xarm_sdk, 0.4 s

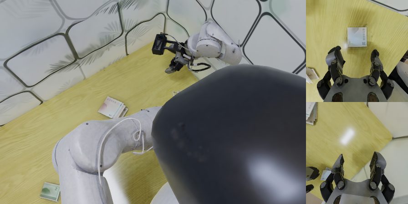R 509 -250 97, 38 34 -86, 67 -74 0, 83. L 291 -184 56, 13 -40 -90, -95 -30 0, 82. Camera 114 87 1049, 29 -19 -94, -55 -84 0
right.set_servo_cartesian([508.9, -249.7, 96.6, 179.7, -30.4, 42.1])
right.set_gripper_position(586)
left.set_servo_cartesian([291.0, -184.2, 56.2, -179.8, -25.2, -72.4])
left.set_gripper_position(578)

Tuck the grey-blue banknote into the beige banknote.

right.set_servo_cartesian([508.8, -249.7, 96.5, 179.8, -30.4, 42.1])
right.set_gripper_position(591)
left.set_servo_cartesian([292.2, -188.2, 37.2, -179.9, -25.1, -72.5])
left.set_gripper_position(586)
